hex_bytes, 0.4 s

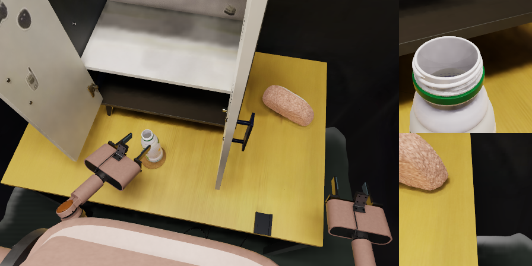R 430 855 227, 19 36 91, 98 -3 -20, 78. L -198 908 379, 52 34 78, 83 0 -55, 69. Camera 1132, 0 91 42, 100 0 0

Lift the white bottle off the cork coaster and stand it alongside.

8008008008008008000216DE7F79D4800800800211
